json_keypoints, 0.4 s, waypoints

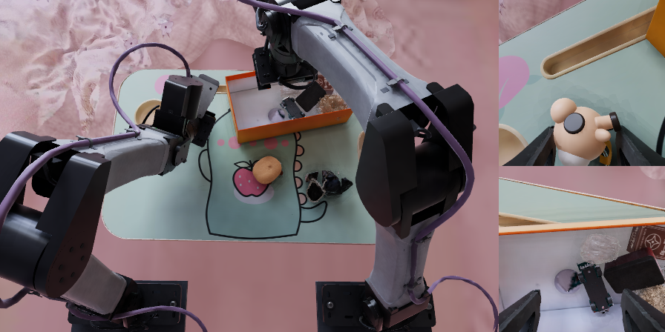R 424 -60 106, 22 -4 -97, 17 -98 8, 56. L 388 127 22, 64 -4 -77, -34 -91 -24, 41. Camera 48 4 714, 30 0 -95, 1 -100 0
{"right": {"points": [397.0, -55.1, 222.7, 417.5, -22.2, 103.0, 430.2, -96.8, 108.7]}, "left": {"points": [311.5, 131.9, 114.1, 377.9, 99.7, 14.8, 398.6, 154.7, 29.2]}}

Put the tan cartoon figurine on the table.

{"right": {"points": [397.0, -55.0, 222.5, 418.2, -22.7, 102.8, 429.9, -97.4, 108.7]}, "left": {"points": [311.7, 131.3, 114.8, 380.7, 99.1, 18.1, 399.9, 149.1, 30.8]}}
